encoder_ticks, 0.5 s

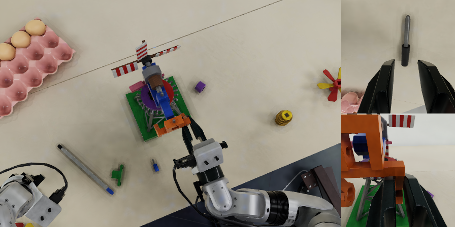R joints -26 -25 52 -26 25 10 -64, 305 -39 133, 100 5 1, 5 -100 1, 8. L joints -62 74 -59 32 51 -51 -36, 306 327 44, 25 15 -96, -51 86 0, 26. Camera 141 53 829, 26 -9 -96, -33 -94 0
1757,1765,2642,1750,2327,2165,1324,8,1337,2891,1378,2414,2629,1469,1638,26

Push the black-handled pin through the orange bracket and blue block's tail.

1757,1766,2643,1750,2326,2163,1325,0,1357,2865,1367,2425,2678,1518,1675,25
